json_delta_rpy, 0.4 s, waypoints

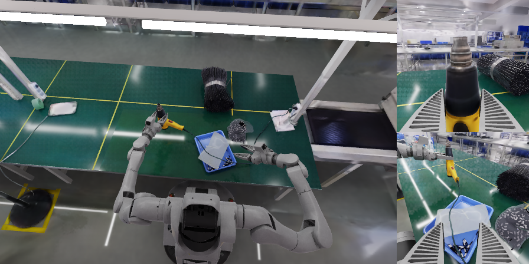R 454 -214 231, 46 67 -58, 82 -57 0, 69. L 719 323 204, 96 -20 -21, -21 -98 1, 71. Camera -175 7 1374, 55 3 -84, 8 -100 1

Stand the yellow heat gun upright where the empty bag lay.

{"right": {"position": {"x": 0.0, "y": 0.0, "z": -0.1}, "rotation": {"roll": 0.0, "pitch": -0.1, "yaw": 0.0}, "grip": 0.58}, "left": {"position": {"x": 19.7, "y": 48.0, "z": -18.8}, "rotation": {"roll": 0.6, "pitch": 0.0, "yaw": 1.4}, "grip": 0.35}}
